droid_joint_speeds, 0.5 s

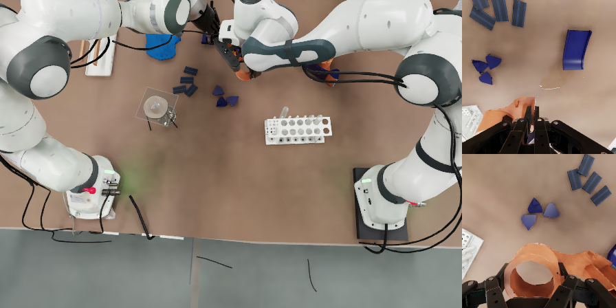R joints 34 25 21 -106 -11 129 -68, 392 -24 151, -1 0 -100, 81 59 -1, 77. L joints -32 17 -9 -118 -29 149 -105, 485 69 197, 6 -41 -91, 100 1 6, 7. Camera -185 8 1154, 25 1 -97, 3 -100 -1

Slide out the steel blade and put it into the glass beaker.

[0.00, 0.00, 0.00, 0.00, 0.00, 0.00, 0.00, 0.56, -0.01, 0.03, -0.01, 0.04, 0.02, 0.00, -0.03, 0.92]
